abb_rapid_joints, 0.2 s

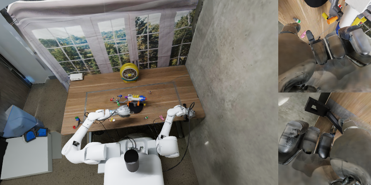R joints -49 7 25 -100 -112 -49 59, 416 -551 22, 7 6 -100, 10 99 6, 11, tips -32 -155 234, -33 -175 235, -11 -149 138, 8 -150 135, 27 -154 126. L joints 53 54 17 -119 58 -45 -1, 392 15 162, 27 -34 -90, 42 -80 43, 18, tips -51 153 231, -49 178 231, -27 152 133, -6 155 129, 17 164 122. Camera -182 -35 1406, 55 -3 -84, -7 -100 -1
T_ROB_R: MoveAbsJ [-49.3,7.0,25.2,-100.4,-111.7,-48.9,59.4], vmax, fine, tool0;
T_ROB_R: g_MoveTo 10.9;
T_ROB_R: Set_thumb [-32.2,-155.4,234.4];
T_ROB_R: Set_index [-32.6,-174.7,235.4];
T_ROB_R: Set_middle [-11.1,-148.7,138.0];
T_ROB_R: Set_ring [8.4,-149.8,135.2];
T_ROB_R: Set_little [27.5,-154.4,126.1];
T_ROB_L: MoveAbsJ [52.5,54.3,16.9,-119.1,58.1,-44.8,-1.0], vmax, fine, tool0;
T_ROB_L: g_MoveTo 17.7;
T_ROB_L: Set_thumb [-50.9,153.0,231.0];
T_ROB_L: Set_index [-49.3,178.0,230.7];
T_ROB_L: Set_middle [-26.5,151.8,133.2];
T_ROB_L: Set_ring [-5.7,155.1,129.0];
T_ROB_L: Set_little [16.7,163.7,121.9];

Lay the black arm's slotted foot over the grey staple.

T_ROB_R: MoveAbsJ [-49.0,6.5,24.6,-102.9,-114.6,-48.1,63.7], vmax, fine, tool0;
T_ROB_R: g_MoveTo 0.0;
T_ROB_R: Set_ring [8.4,-149.7,135.3];
T_ROB_L: g_MoveTo 19.8;
T_ROB_L: Set_thumb [-50.8,153.4,230.9];
T_ROB_L: Set_index [-49.3,177.8,230.6];
T_ROB_L: Set_ring [-5.7,155.2,129.0];
